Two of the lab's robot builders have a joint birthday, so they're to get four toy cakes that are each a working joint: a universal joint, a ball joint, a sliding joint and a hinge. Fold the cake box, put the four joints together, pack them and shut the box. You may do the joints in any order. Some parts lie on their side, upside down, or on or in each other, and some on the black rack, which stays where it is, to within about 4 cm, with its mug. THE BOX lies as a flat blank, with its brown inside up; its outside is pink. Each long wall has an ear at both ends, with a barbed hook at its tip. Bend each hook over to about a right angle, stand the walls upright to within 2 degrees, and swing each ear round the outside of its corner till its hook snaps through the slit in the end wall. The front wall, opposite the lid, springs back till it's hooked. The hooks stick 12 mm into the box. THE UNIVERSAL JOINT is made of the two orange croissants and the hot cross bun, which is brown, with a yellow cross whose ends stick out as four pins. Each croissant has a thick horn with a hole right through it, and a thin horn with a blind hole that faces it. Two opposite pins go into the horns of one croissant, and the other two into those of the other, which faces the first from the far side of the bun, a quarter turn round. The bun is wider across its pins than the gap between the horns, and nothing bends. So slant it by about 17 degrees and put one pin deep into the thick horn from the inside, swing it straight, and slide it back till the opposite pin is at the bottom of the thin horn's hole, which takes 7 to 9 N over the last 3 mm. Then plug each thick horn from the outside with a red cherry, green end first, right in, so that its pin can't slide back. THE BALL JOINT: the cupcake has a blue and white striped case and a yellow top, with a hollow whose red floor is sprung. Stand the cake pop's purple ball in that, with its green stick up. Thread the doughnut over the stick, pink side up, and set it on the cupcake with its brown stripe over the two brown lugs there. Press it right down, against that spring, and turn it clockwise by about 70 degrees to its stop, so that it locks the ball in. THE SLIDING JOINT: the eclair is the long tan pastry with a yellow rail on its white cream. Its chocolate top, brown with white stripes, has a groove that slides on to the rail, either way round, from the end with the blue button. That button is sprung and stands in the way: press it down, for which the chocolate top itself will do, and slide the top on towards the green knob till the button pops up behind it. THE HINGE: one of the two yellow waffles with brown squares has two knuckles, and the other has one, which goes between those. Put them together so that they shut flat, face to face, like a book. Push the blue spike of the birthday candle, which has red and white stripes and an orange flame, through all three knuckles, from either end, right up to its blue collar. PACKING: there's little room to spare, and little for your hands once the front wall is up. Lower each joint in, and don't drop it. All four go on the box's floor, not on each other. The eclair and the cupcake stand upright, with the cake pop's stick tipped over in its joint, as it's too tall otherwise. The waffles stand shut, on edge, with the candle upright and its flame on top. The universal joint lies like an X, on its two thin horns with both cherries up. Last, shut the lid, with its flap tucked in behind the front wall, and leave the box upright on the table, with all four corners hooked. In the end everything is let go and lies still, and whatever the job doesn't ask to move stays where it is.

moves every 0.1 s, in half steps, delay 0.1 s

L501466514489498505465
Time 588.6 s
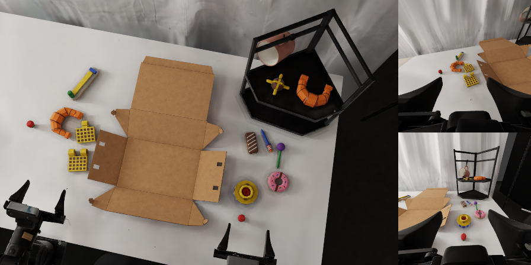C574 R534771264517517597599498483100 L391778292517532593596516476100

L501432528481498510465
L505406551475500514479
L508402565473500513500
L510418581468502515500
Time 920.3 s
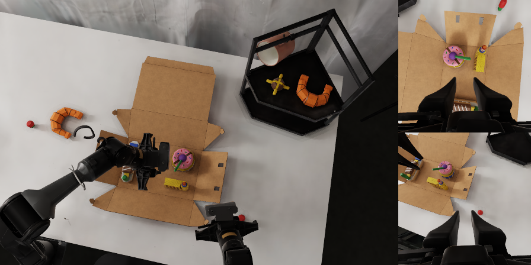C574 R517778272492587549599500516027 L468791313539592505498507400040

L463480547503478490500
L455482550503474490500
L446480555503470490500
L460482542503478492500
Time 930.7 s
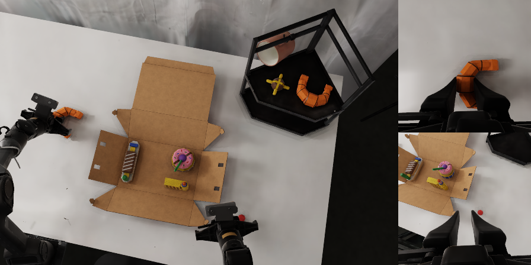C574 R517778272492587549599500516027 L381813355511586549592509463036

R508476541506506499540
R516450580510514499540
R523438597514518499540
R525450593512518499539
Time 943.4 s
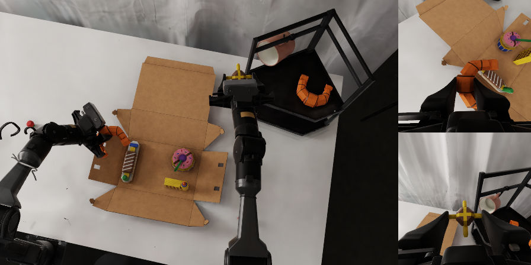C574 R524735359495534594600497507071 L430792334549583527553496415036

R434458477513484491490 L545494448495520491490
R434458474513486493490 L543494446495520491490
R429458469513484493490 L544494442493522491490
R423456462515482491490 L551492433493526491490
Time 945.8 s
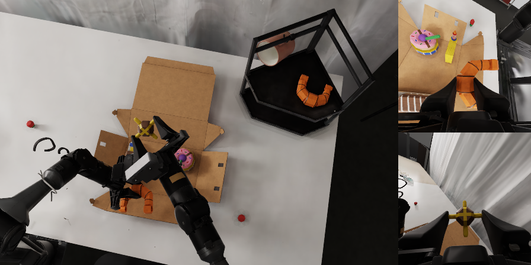C574 R466718317449511586569445548071 L456794290561575476498471404036

R450496439529480475490 L499502492
R460492452522484480490 L499502492
R459494450524484478490 L499502492
R455498445526482478490 L499502494
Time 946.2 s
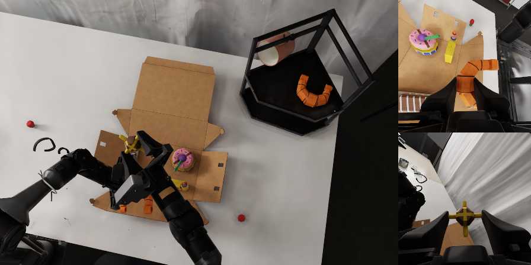C574 R460720309443509582556431547071 L455794290561575475497471404036

R450504437533480473490 L500502496
R450508435535480469490
R452508437537480467490
R454510437539480468490
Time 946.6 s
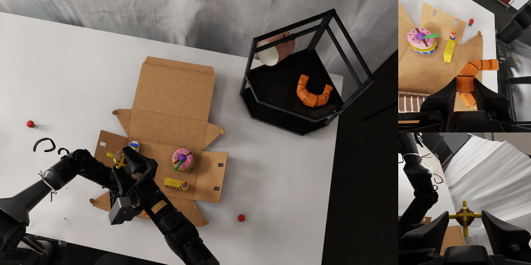C574 R452723298435507576536416539071 L455794289561575475498470405036

R456512439537480471490
R458514440537480473490
R458518440539480472490
R458522438539480472490
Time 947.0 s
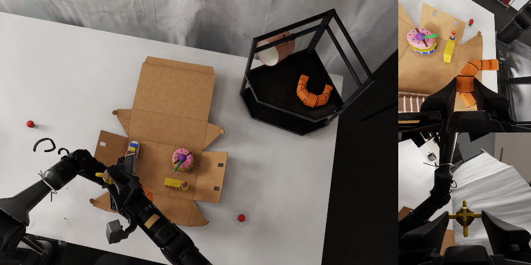C574 R446728289428506569517405526071 L455794289561575475498470405036

R460530436537478471490
R462536434535478471490
R473524451526484482490
R478530456522486484490
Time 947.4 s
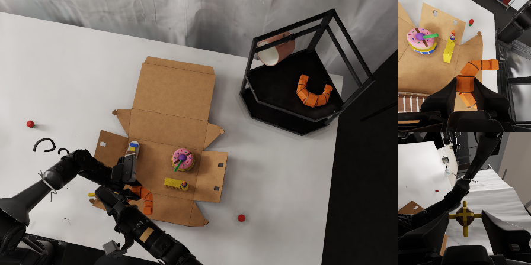C574 R440736279421509561497401510071 L455794289561575475498470405036

R478538456520486484490
R478546454518484482490
R482556456514486479490
R486566462508488479490
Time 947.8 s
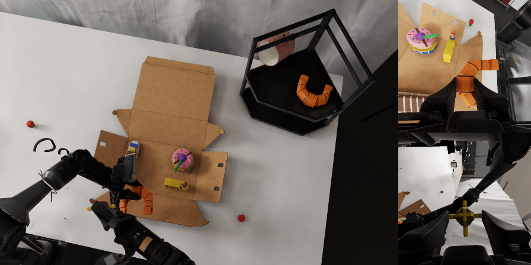C574 R439744272418512556486401501071 L455794289561575475498470405036

R489574465506490478490
R490558475501494486490
R496562482497496488490
R501568486491500487490
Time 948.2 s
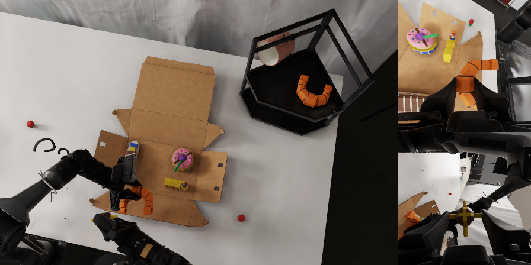C574 R439755268418521553475403498071 L455794289561575475498470405036

R505580486490500483490
R501562488491500487490
R507564493487504489490
R513568493485506488490
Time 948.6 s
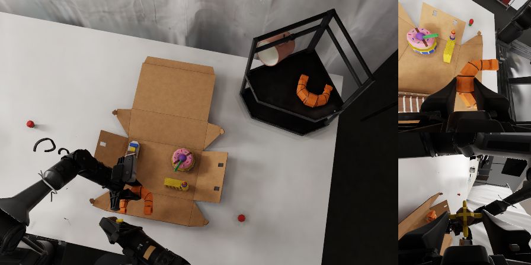C574 R441767266420531552466406503071 L455794289561575475498470405036

R518580496481508486490
R513562495485506488490
R516558498483508490490
R518556498483510490490
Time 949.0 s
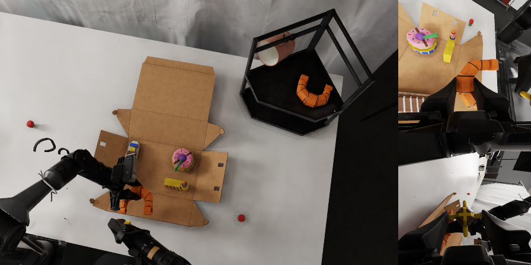C574 R445777265425541552460409513071 L455794289561575475498470405036

R520560498481512490490
R518556498483510490490
R514544497487508493490
R508534505490504495490
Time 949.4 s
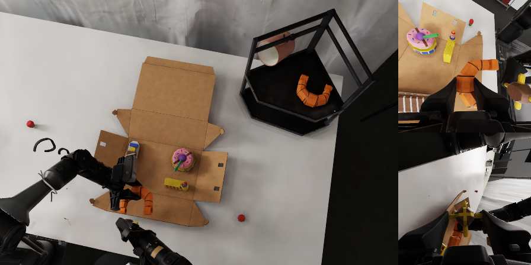C574 R449785265430548553457413522071 L455794289561575475498470405036

R503526510492502497490
R501522514492502497490
R499518514494502497490
R499516514
